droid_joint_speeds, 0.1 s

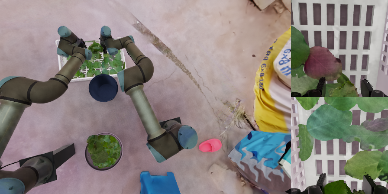R joints 101 5 26 -130 -81 -73, 836 -59 57, 9 19 -98, -99 8 -8, 55. L joints 64 7 21 -127 -99 68, 849 97 61, 6 -20 -98, 100 -6 8, 55. Camera 197 -120 1195, 9 -20 -98, -23 -96 17

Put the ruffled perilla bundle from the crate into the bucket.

[0.01, -0.19, 0.26, -0.04, 0.00, 0.00, 0.37, -0.01, -0.22, 0.32, -0.07, 0.00, 0.00, 0.37]
